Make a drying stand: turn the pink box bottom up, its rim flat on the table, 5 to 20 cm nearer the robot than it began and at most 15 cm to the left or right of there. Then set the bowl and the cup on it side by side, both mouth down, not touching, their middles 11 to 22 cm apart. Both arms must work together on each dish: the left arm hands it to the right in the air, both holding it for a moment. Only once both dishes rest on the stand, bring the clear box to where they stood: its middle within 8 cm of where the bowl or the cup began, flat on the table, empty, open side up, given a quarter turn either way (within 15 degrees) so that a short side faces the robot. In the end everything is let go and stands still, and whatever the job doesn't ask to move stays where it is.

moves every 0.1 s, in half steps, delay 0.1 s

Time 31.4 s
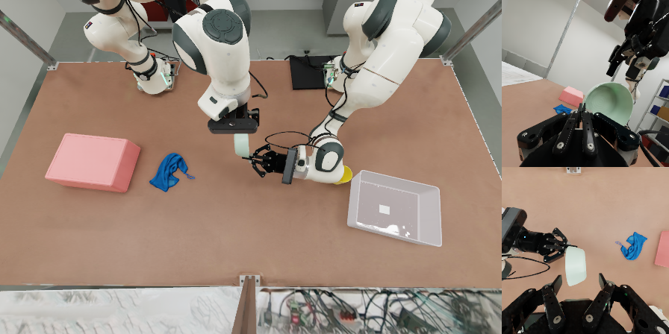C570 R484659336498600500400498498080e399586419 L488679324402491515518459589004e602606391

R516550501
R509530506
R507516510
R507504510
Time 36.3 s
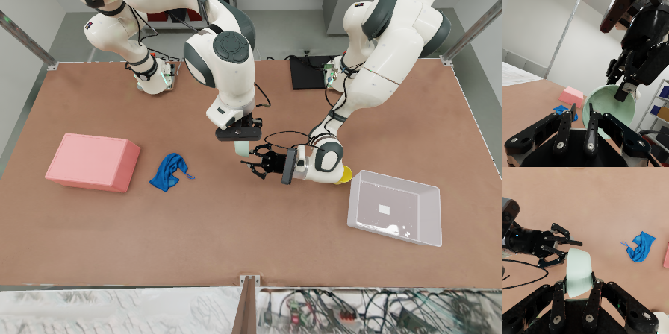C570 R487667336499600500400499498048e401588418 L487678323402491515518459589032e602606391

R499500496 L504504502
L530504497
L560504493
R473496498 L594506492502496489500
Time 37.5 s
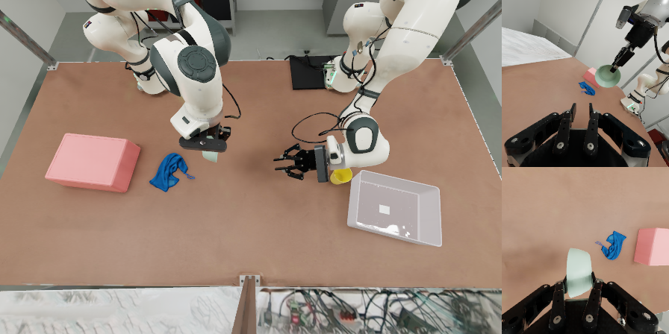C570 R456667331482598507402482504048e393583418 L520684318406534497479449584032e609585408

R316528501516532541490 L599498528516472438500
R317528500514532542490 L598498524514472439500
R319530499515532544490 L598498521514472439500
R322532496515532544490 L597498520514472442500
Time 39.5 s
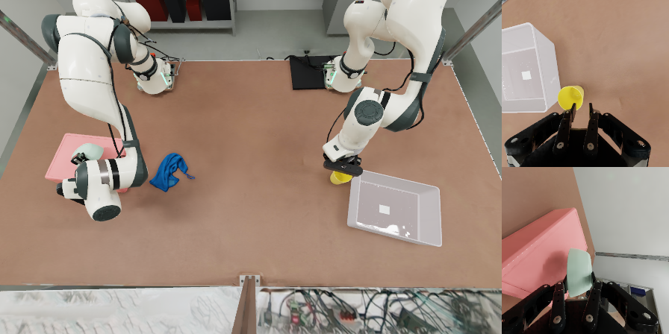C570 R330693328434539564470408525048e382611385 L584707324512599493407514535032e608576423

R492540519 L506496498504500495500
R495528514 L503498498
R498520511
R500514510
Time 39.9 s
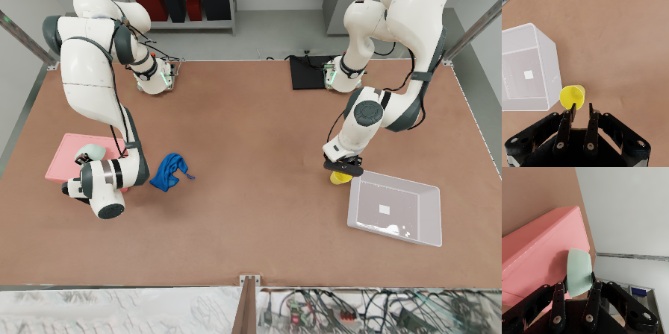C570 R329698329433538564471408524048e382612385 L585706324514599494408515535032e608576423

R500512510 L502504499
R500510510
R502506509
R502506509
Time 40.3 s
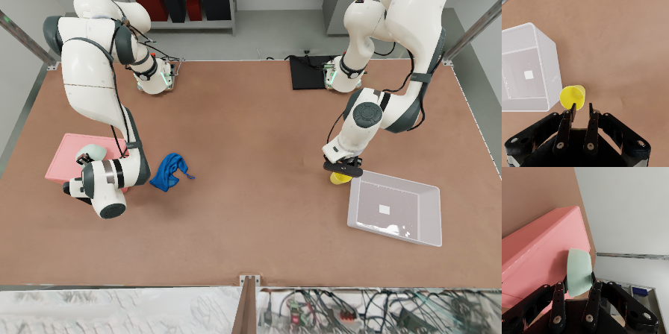C570 R329699329433538564472407526048e382612385 L585707324515599495408516535032e608576422

R500506507
R500506507
R499504506
R499504506
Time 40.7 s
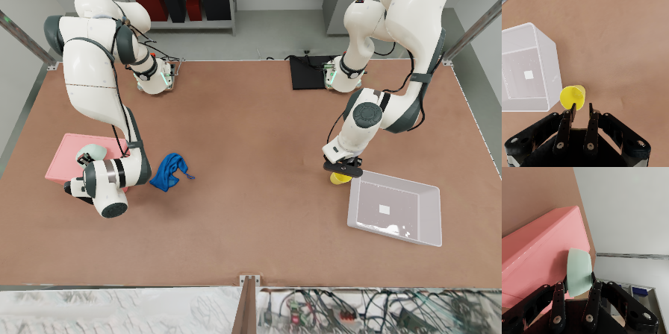C570 R329699330432537563473407526048e383612385 L585707324515599495408516535032e608576422

R501504504
R500504503
R501504502
R501506502
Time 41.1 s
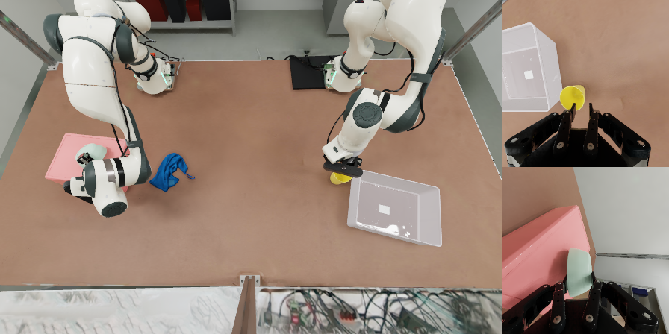C570 R329699330432538563472407526048e383611386 L585707324515599495408516535032e608576422

R501506502
R501506502499500498540 L502528499
R501504502499500498540 L506556498
R508508494495500494540 L509580496
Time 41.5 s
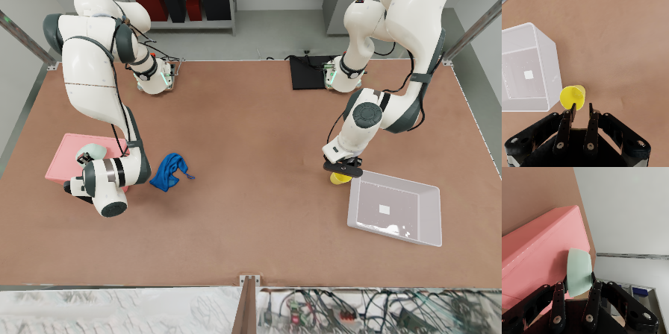C570 R329699330432538563472407526051e383611386 L585707324515599495408516535032e607577422

R516510488493502490534 L512598493
R524502482489502488521 L511594492
R528496477488502487508 L511582492
R530492473488502487500 L507552492
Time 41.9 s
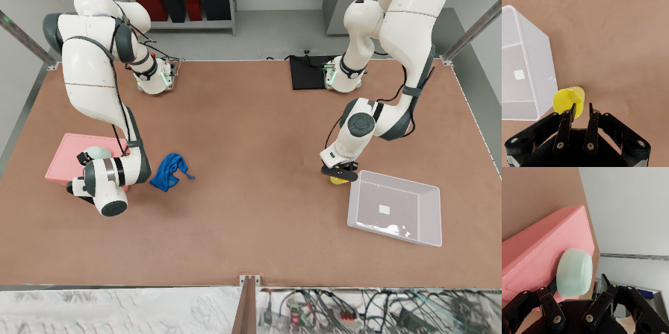C570 R330703329434543561469410529089e383611386 L587719324515599496408516536032e605580416

R531492474489502486500 L504526492
R536480471485502484500 L501508492
R539468466483502480500 L500502490
R546448458478502474500 L501502494
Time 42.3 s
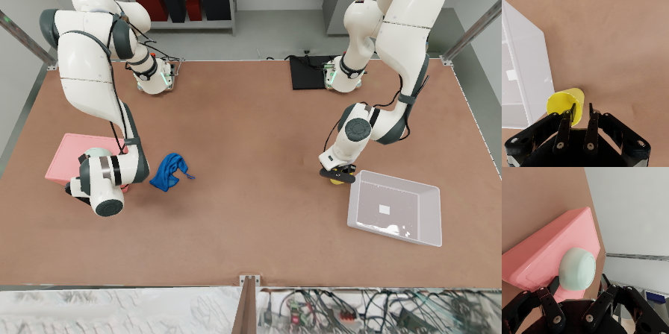C570 R334703326437551558463414535089e382608387 L587723323515599496408516536032e604582413

R552432453474502469500
R549430458477502470500
R541436464480500473500 L498504504
R526458478488500481500 L496504505
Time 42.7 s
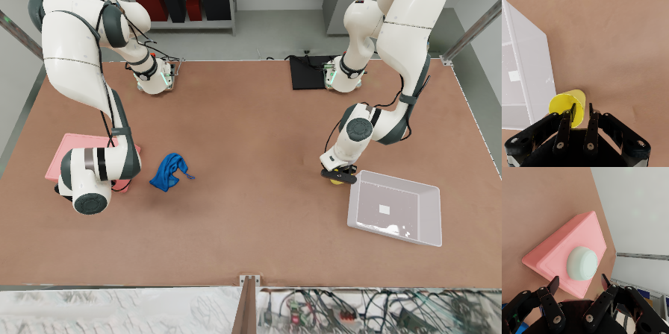C570 R340696319444565551454424546089e380601391 L588723322515599495408516535032e605582413

R514478489496498488500 L496504505
R508492497502498493500 L498504504
R505498496504498495500 L500504503
R504498495504498495500
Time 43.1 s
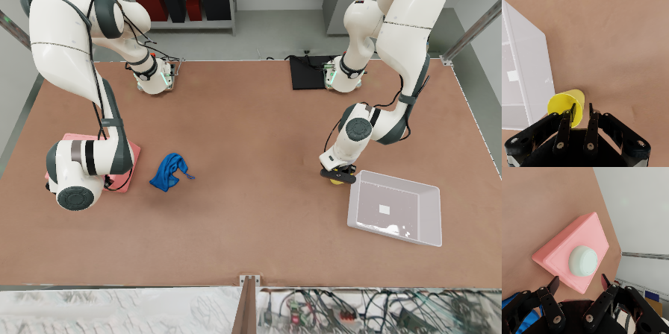C570 R342692318447570548451428549089e378597393 L587723323515599495408515535032e605582413

R504494492
R501492492
R501490492
R501490492
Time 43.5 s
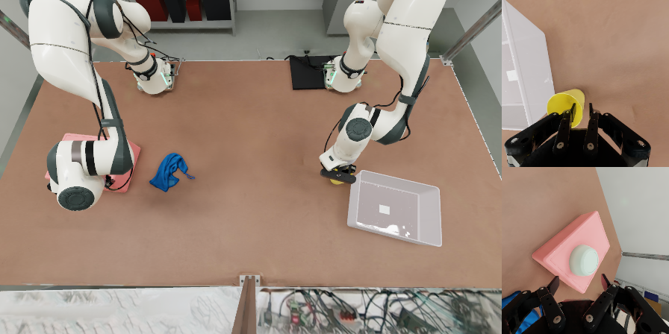C570 R343693318448570549449429548089e378598393 L587724323514599495408515535032e605582413

R504490495
R503494500
R502496503
hold
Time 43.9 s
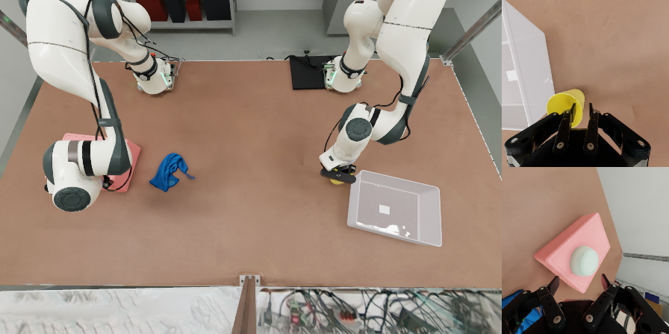C570 R343691317449571548448430548089e377598393 L587724323514599495408515535032e605582413

hold
hold
hold
hold
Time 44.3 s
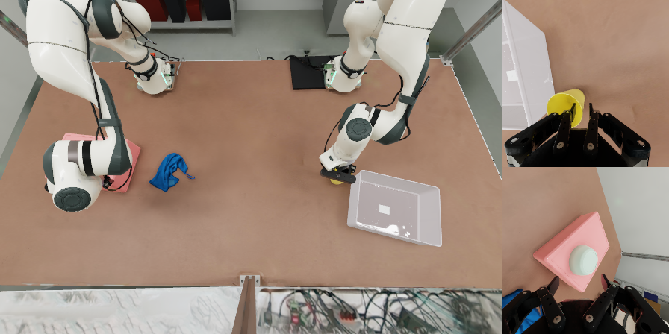C570 R343691318449571549448429548089e377598393 L587724323514599495408515535032e605582413

hold
hold
hold
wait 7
R514490502496498491500 L500498500499500498467
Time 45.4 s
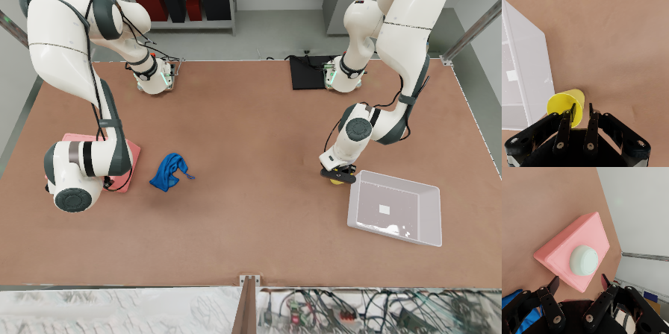C570 R343691317448570549448429548089e377598393 L587724323514599495408515535032e605582413

R529482506492496479500 L500498500499500498467
R553466510485492464500 L497472500498500501470
R569450516478488451500 L496444501500500503486
R582440526474486439500 L488402501500500510494
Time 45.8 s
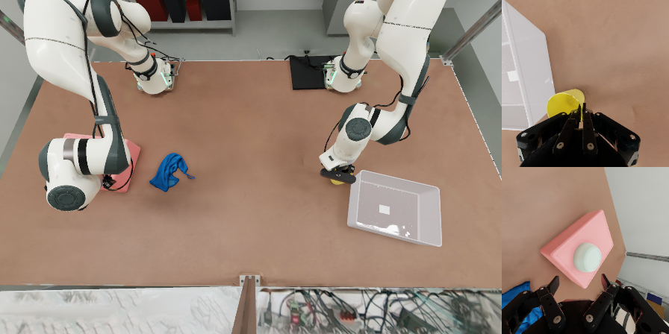C570 R348690316455576546441435549089e376595395 L587723322515599494408516535006e605582414

R589434538472484433500 L482366506500500517494
R592436546471484432500 L455342516502500533494
R592440549471484432500 L432332526504502545494
R597454550471484434500 L396362535504504555494
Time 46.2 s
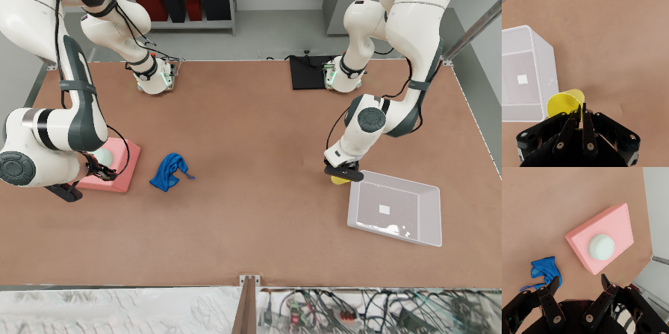C570 R361680316480592534422464551089e371583407 L583708320506600492406508534005e608577420

R602466549471484434500 L371396542503504560494
R606478548472484436500 L353428548502506563494
R606486548470486437500 L347446550504506565494
R606488548470486437500 L347450543501504564494
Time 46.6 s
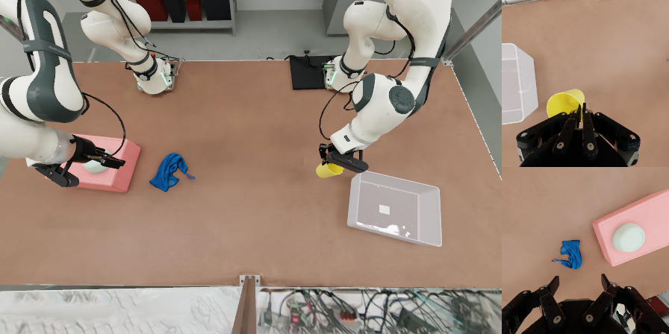C570 R376673319512597521412501547089e365575420 L564691323475597492408479534005e611573429

R606488548470486437500 L351446535496504565494
R604486549472488439500 L353440531495502564494
R603486547472488439500 L353436531494502565494
R602486549471488442500 L352434529494502565494
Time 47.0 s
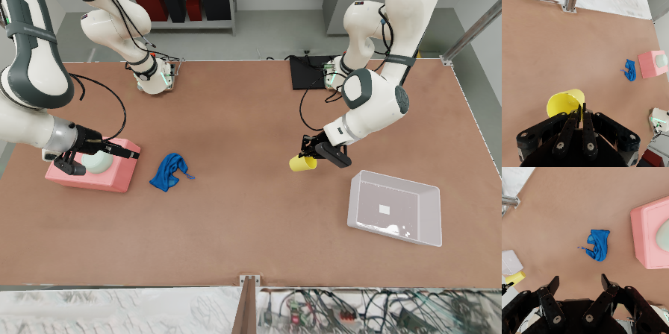C570 R394670322544589511415537538089e362571428 L540685328445583493420450534005e610572430

R599486548471490442500 L350436527494502565494
R599488548472490443500 L349438526495502566494
R599488548474490442500 L345440524498502567494
R599488548474490442500 L342438519496502568494
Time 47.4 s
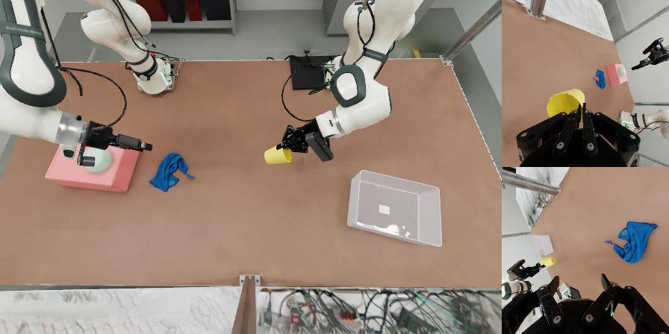C570 R410666325572570504432569525089e361570431 L518676333422562491440428535005e608573430

R600488553477488442500 L337434510494502569494
R600490553477488442500 L335432507494502569494
R602494549478488441500 L334432502494500569494
R602502546480488447500 L346436498494500565494
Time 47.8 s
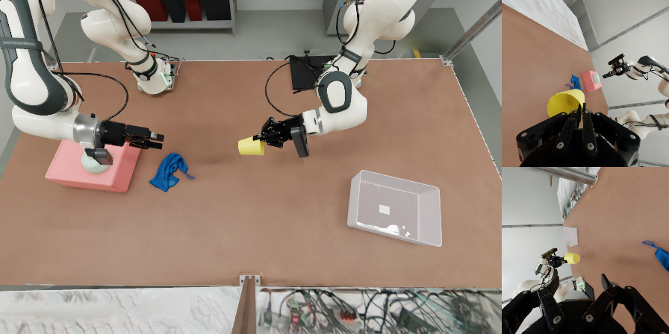C570 R426661328591542501458590510089e362570430 L495669338406533492466413535005e604576425

R601510541485488454500 L358442497493498560494
R592520536491492472500 L386450491493498550494
R581526532496496485500 L408456487493496540494
R555522526 L441464482493496528494
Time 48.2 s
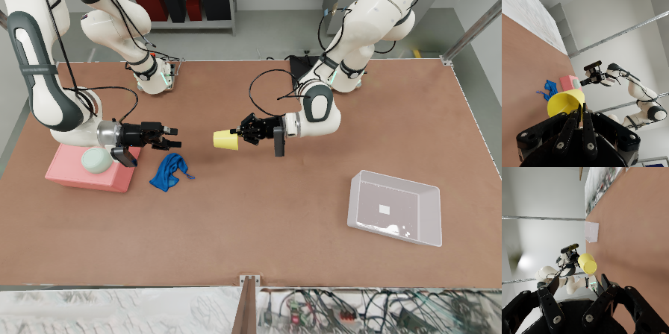C570 R440660331598519502481598499089e365573423 L476663341401508493490407536005e600581417

R531514524 L466468481494494519494
R512512519 L481470482495494514494
R504512515 L486470485494494512494
R501514514 L489470488493494510494
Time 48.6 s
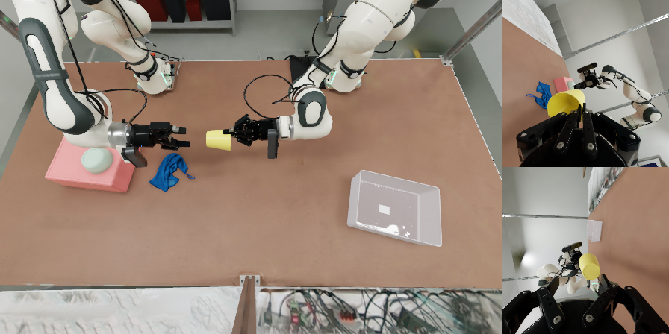C570 R445660332599516504484599498089e366574422 L472662340400502493496407536005e598584413

R502514516 L489472488494494509494
R502514516 L491480492496496508494
R502514516 L492488496496498505494
R501510514 L496494498
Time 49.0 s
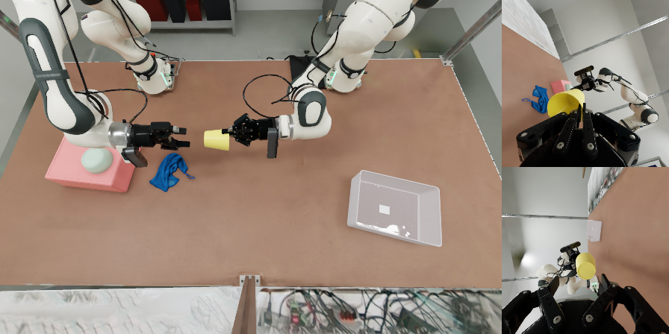C570 R445661333598517503483599499089e366574422 L471659339400498491498407538005e598584413

R500504513
R499498508
R498494504
R498492504
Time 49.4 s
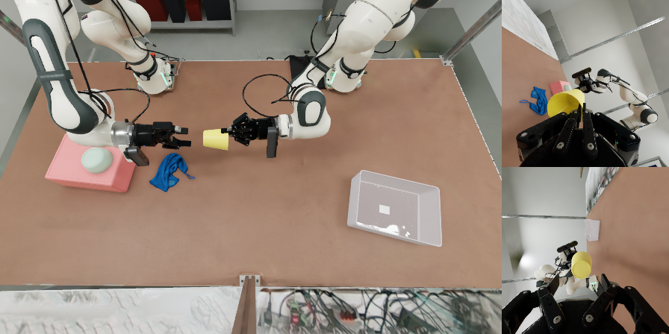C570 R445663334598518503482598500089e366573422 L470658339400497491499408538005e598584413

R498494501
hold
hold
hold
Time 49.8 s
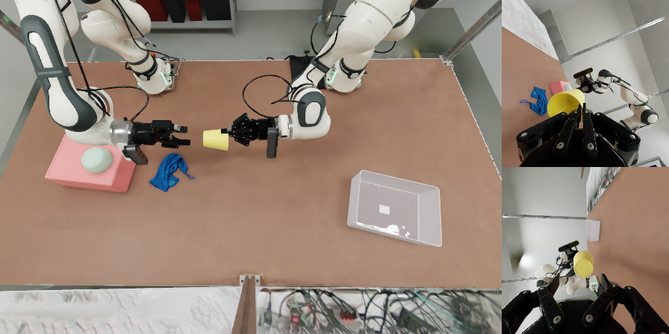C570 R445662334598518503482598499089e366573423 L470659338400497491499408538005e598584413

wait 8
R523510498
R548518497
R572524496
R590526493
R587524490
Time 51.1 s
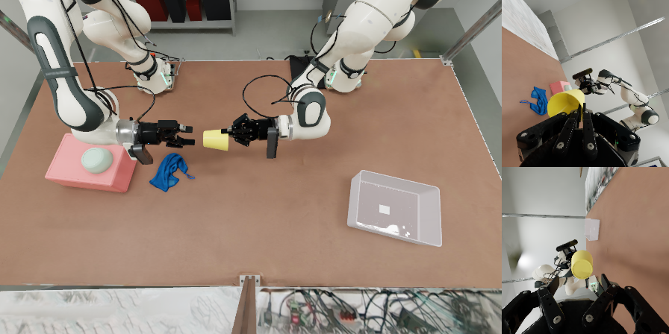C570 R450664336598519503481598500089e368573423 L470659338400497491499408538005e597584413

R576518485
R563512480
R552508476496502495500
R535504476496502495500
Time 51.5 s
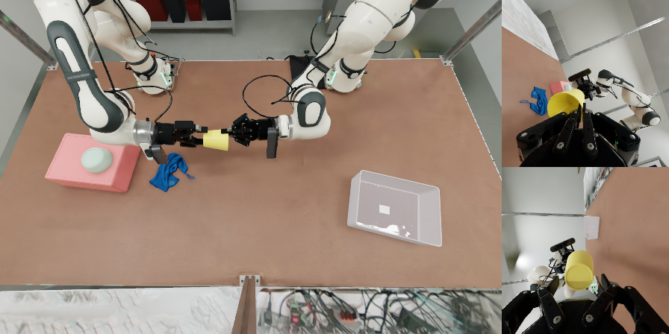C570 R461667337598520504480598501089e371574421 L470659338400497491499408538005e597584413

R522502476496502495500
R513500478496502495500
R509500478496502495500
R510498480496502495500
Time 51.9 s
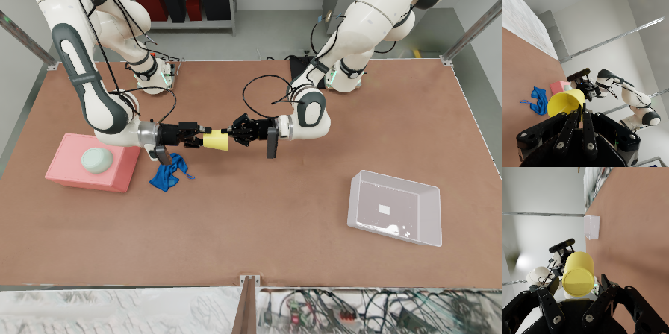C570 R464667337598519504481598501089e372575420 L470659338400497491499408538005e597584413

R510498480495502496500
R508500484495502496500
R506502488
R504502495
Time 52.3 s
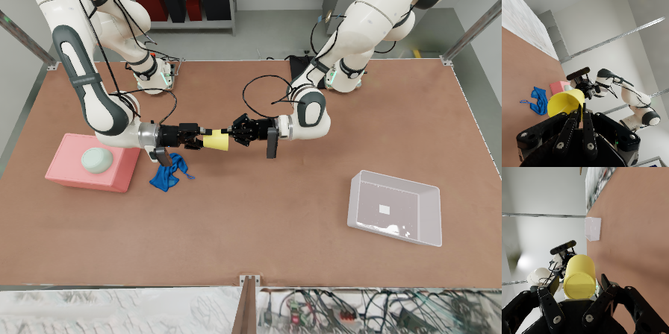C570 R465667335598518503482598500089e373576419 L470659338400497491499408538005e597584413

hold
hold
R496496501
R496496501
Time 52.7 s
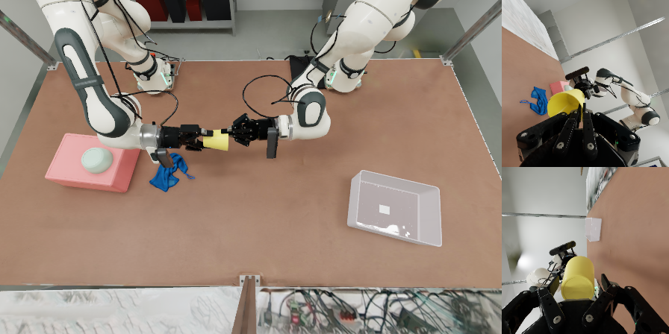C570 R465668334598518503482598499089e373576418 L470659338400497491499408538005e597584413

R497496502
R497496502
R500496503
R500496503
R501496504
R498496504
R498496504
R498496504
R498496504
R498496504
R498496504
R498498504
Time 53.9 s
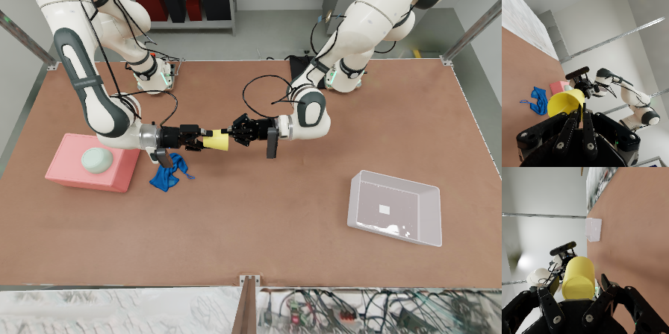C570 R465667334598518503483598499089e373576418 L470659338400497491499408538005e597584413

R498500504
R498500504
R498502504
R498502504
R498502504502498499460
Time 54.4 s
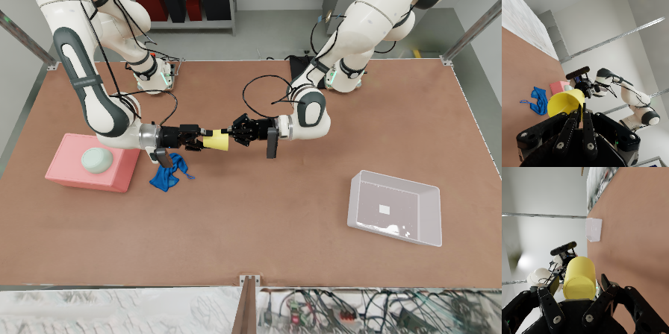C570 R465667334598517503483598499089e373576418 L470659338400497491499408538005e597584413

R498502504502500499460
R498502501501500502460
R498502501501500502460
R500500500501500502460
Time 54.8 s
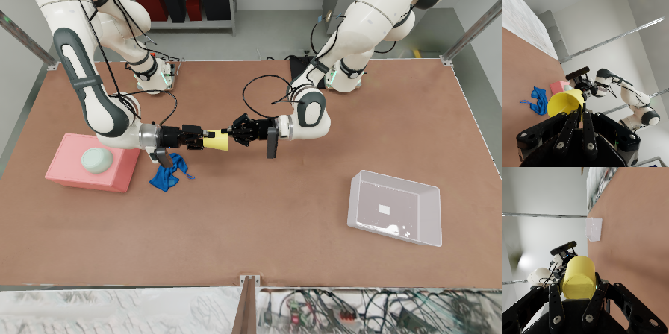C570 R465667334599517503483599499065e373576418 L470659338400497491499408538005e597584413

R500500500501500502460
R500500500501500502460
hold
hold
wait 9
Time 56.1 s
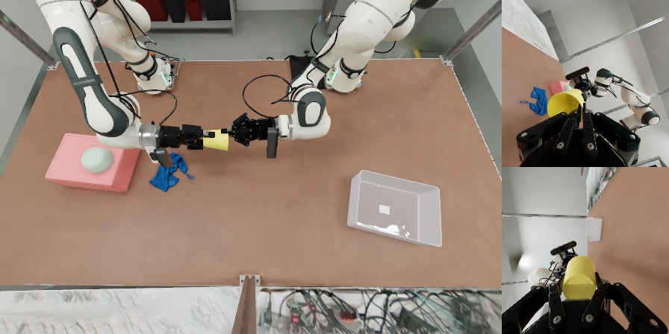C570 R465667334598517503483599500065e373576419 L470658338400497491499408538005e597584413

hold
hold
L500502500502500499530
L500502500502500499530
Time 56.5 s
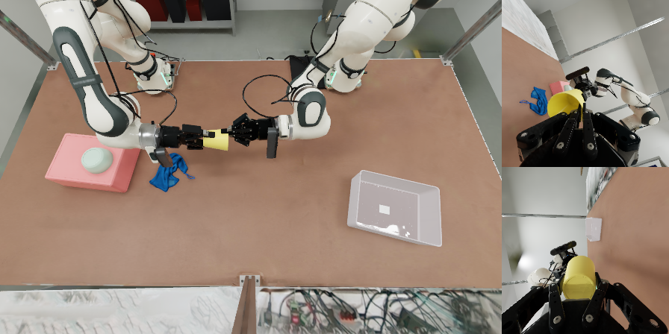C570 R465667334598517503483598500065e373576419 L470658338400497491499408538006e598584413

L500502500502500499529
L500502500502500499516
hold
hold
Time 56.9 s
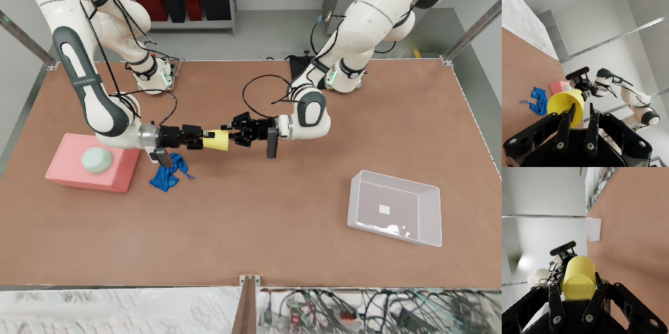C570 R465667334598518503482598501065e373576419 L470658338400497491499408538035e598584413

hold
hold
hold
hold
